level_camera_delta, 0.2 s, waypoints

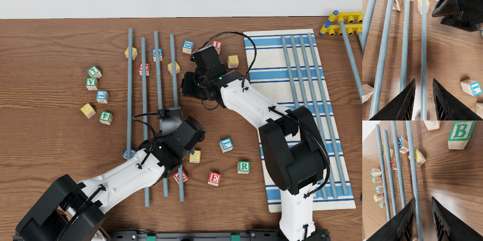R 16 855 431, -43 82 37, 88 47 0, 31. L -15 845 276, 6 82 57, 99 -12 7, 31. Camera 925, 0 94 35, 100 0 0

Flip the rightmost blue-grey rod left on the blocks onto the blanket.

R487489507505498503501 L500500500500500500500
